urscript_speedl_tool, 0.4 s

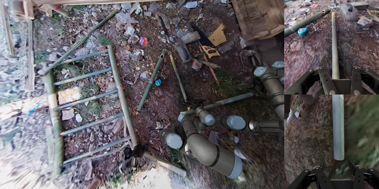R 1110 1115 257, 11 87 -48, -20 49 85, 71. L 468 1144 180, -18 73 66, 97 0 26, 60. Camera 1256, 0 98 20, 100 0 0

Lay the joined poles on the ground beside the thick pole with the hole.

speedl(in_tool([-0.002, 0.002, 0.003, 0.00, 0.00, 0.00]), a=5) # right
rq_move(50) # right
speedl(in_tool([-0.005, -0.001, 0.001, 0.00, -0.01, 0.00]), a=5) # left
rq_move(81) # left
